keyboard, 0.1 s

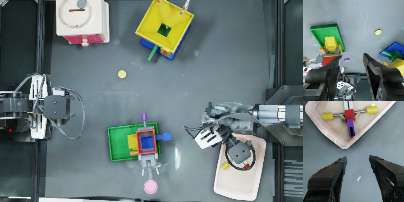R 199 792 -76, 31 88 -35, -81 5 -58, 35. L -238 653 15, 49 87 1, 1 -1 100, 36. Camera 876, -3 100 5, 100 3 0

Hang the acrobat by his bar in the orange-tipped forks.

R> d3 s3 k1 q1
